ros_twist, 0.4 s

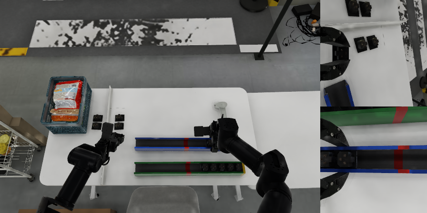R 485 -278 39, 0 0 -100, 100 -5 0, 62. L 543 238 72, 59 -16 -79, -28 -96 -1, 32. Camera 70 6 1362, 45 0 -90, -4 -100 -1

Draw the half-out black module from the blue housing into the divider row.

right_twist: {linear: {x: 0.000, y: 0.001, z: 0.000}, angular: {x: 0.00, y: 0.00, z: 0.00}}
right_gripper: {position: 0.021}
left_twist: {linear: {x: 0.011, y: 0.006, z: -0.018}, angular: {x: -0.01, y: 0.00, z: 0.38}}
left_gripper: {position: 0.000}
